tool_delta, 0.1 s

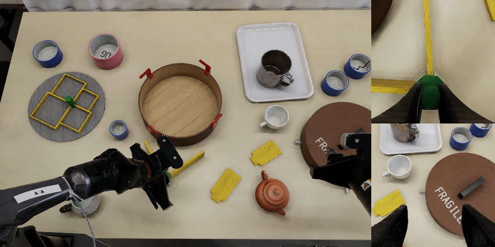R 304 617 184, 9 73 67, 100 -8 -4, 53. L -67 789 178, 29 94 17, 50 0 -87, 18. Camera 849, -1 93 37, 100 1 0

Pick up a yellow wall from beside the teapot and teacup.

R505482524508487460515 L500500500500500500483
